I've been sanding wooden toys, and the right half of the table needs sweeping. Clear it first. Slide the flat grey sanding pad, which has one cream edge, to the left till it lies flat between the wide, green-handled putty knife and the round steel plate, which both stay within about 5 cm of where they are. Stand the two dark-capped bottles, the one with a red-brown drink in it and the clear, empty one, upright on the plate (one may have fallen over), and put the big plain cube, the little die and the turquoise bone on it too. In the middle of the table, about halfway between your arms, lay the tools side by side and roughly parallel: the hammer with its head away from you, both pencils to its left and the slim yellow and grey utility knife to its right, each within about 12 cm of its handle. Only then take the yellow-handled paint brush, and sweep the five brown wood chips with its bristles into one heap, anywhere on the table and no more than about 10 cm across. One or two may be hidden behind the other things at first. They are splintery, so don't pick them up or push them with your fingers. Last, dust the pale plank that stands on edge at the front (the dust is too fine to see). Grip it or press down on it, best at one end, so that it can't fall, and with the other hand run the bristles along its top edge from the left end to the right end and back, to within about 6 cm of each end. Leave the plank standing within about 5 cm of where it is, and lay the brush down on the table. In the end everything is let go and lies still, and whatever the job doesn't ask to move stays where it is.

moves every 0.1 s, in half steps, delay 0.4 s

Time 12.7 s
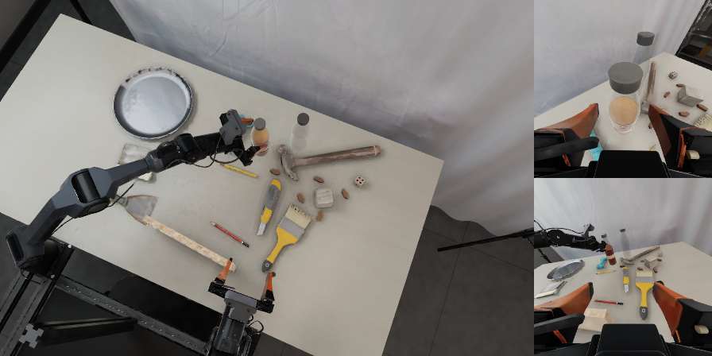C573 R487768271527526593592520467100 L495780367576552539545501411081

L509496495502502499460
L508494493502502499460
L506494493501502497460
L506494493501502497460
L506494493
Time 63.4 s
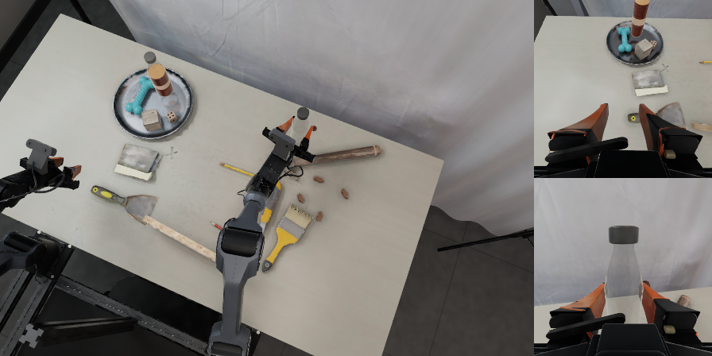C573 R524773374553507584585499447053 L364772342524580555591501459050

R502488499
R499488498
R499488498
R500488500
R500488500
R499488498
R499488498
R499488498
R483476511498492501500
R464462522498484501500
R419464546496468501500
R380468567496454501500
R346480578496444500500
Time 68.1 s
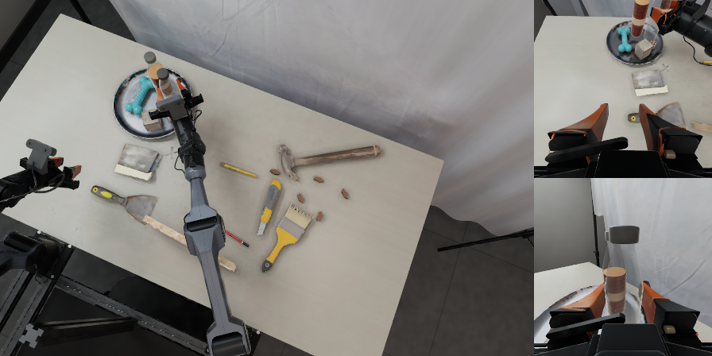C573 R423782408464504593593498536053 L364772342524580555591501459050

R490496497
R490496497
R490496497
R491492488
R495490481500496500500
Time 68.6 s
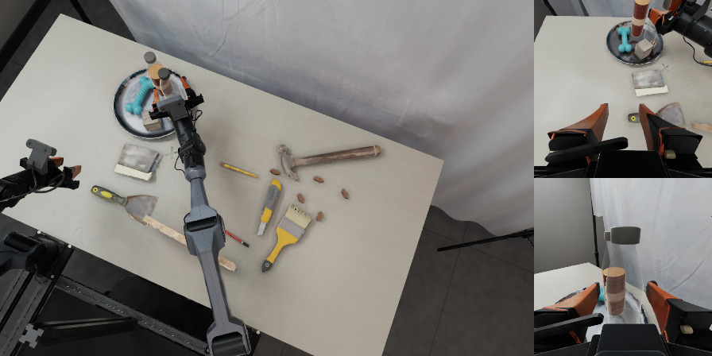C573 R423782408465504593593499535078 L364772342524580555591501459050

R504482460
R514472446500498500500
R541466427489506504500
R564464416478512510500
R591480425456522519500
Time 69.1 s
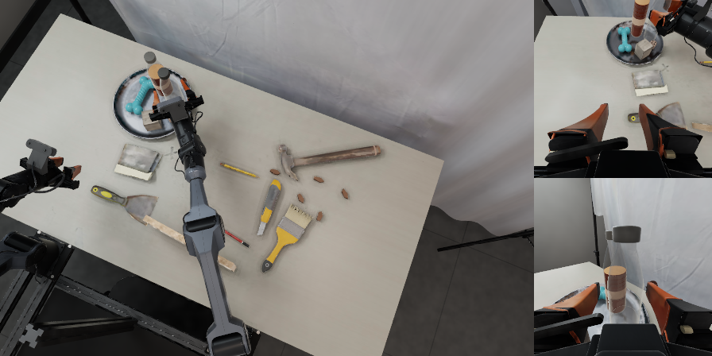C573 R423782405463505593593499537078 L364772342524580555591501459050

R606496436441532525500
R625516450432544530495
R637534454427554528495
R652544455430560524490
R665546454433566521492
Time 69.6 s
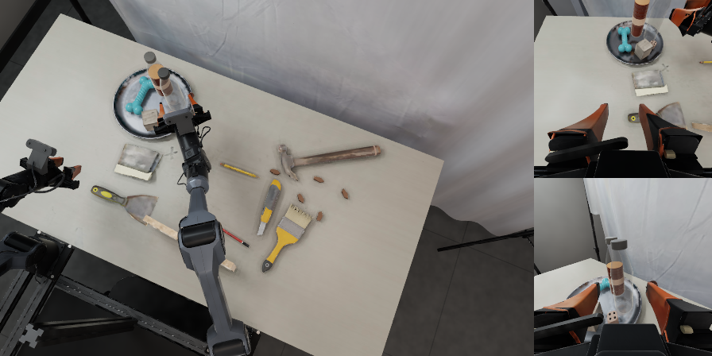C573 R435776390470520593595513527078 L364772342524580555591501459050

R673542449438572522490
R677534448443576519494
R676526439448576515492
R674526434450578515494
R672534428454578513491
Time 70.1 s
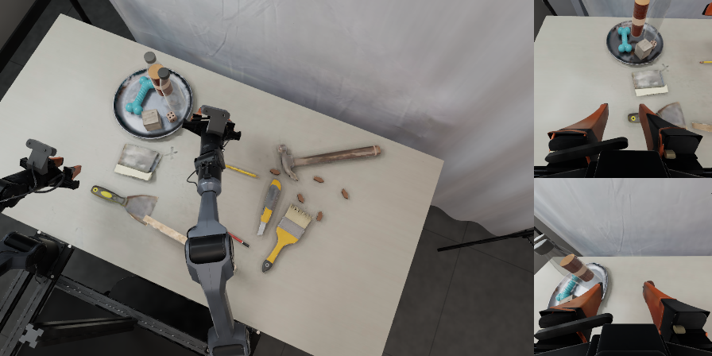C573 R465782381501559581592532476064 L364772342524580555591501459050

R672542424456580513494
R666544420460578509500
R659542418464576505500
R637540422469566503500
R615540426475558501500
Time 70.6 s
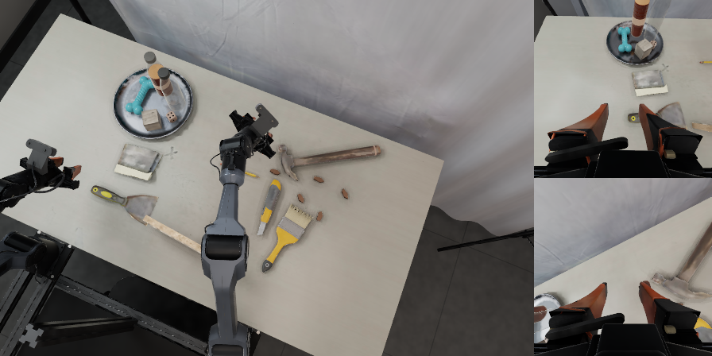C573 R500785371529581551561525425051 L364772342524580555591501459050

R580546446480542499500
R550552464485528499500
R524540480489514500500
R511524485493508498500
R508510486495504498500
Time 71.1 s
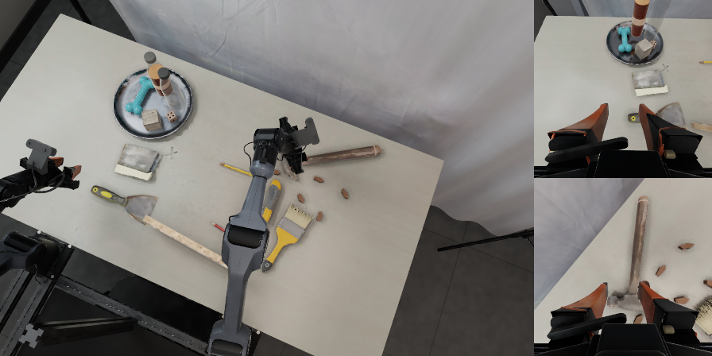C573 R527791358542588520522512403051 L364772342524580555591501459050

R506504489495504498500
R506504489495502498500
R506504489495502498500
R506504489495502498500
R506504489495504498500
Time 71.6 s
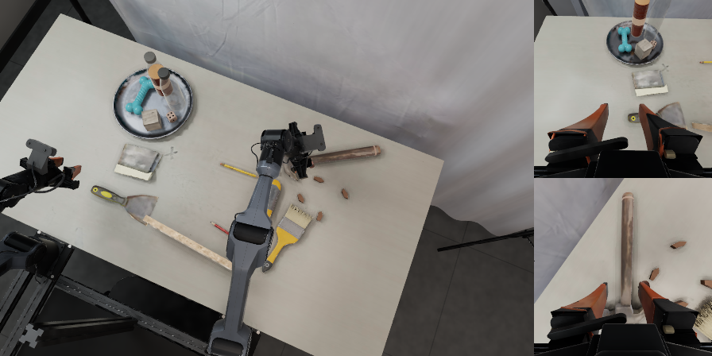C573 R529796357543589516517509402051 L364772342524580555591501459050

R505504490495504498500
R506504489495502498500
R506504489
R505504490
R505504490495504498500
R511524489
R518544491
R523562493496502500500
R527574492494502500500
R524566489494504500500
R519552488496504500500
R511534489496502500460
R507520491496502500460
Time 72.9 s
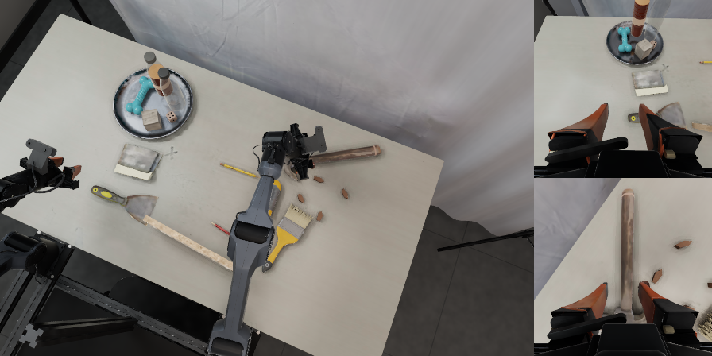C573 R531802358543589516517510402051 L364772342524580555591501459050

R507514491495502498464
R506514489495502498477
R505512490495502498477
R506514489495502498477
R505512490
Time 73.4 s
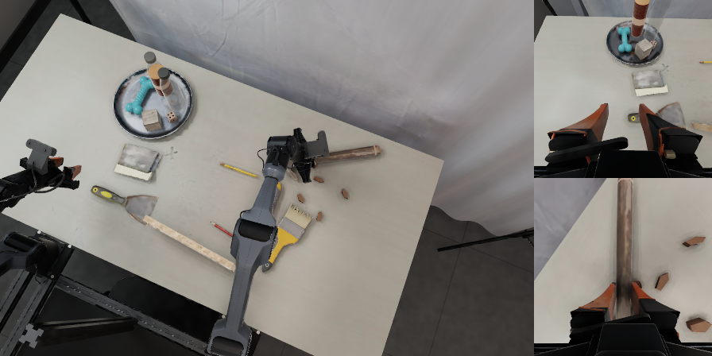C573 R533807357543589516516510402024 L364772342524580555591501459050

R505512490
R506512489
R505514490
R505514490
R505512490
R505512490
R505514490
R506514489
R506514489
R505514490
R505514490
R505512490
R509500495499502496490
R511488500500500496490
R510464503502500495490
R512442504504500494490
R509412501504498494490
R506382500506496493490
R488358496500474496490
R472340494499454496490
R451356491494432500490
R437384487490420502490
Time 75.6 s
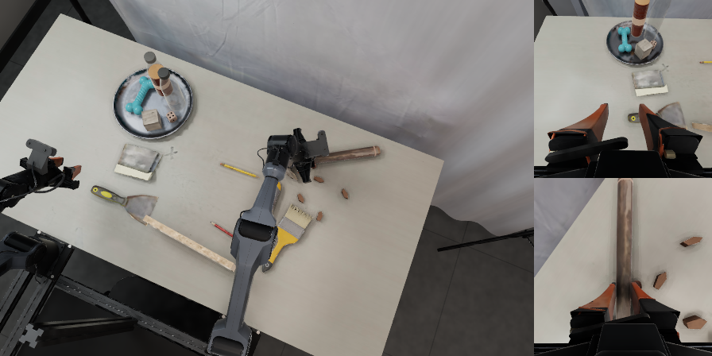C573 R532805356541590513517507402024 L364772342524580555591501459050

R428420480486414503490
R424442475486412503490
R420450475490410502490
R419446477494408502490
R416442483501408504490
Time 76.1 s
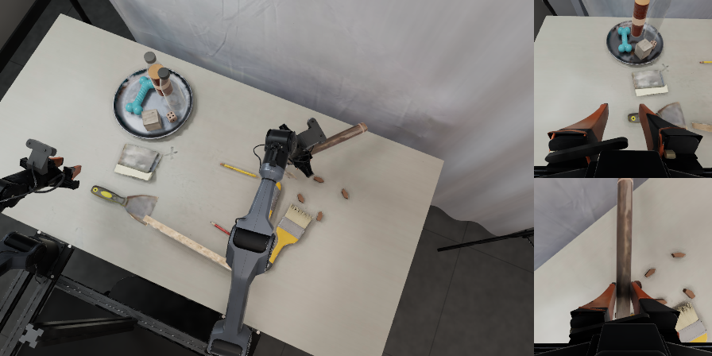C573 R522788353527594520556502417024 L364772342524580555591501459050

R415442485506406504490
R413450484511406506490
R410456483514406508490
R408466484516408509490
R410470487521408509490
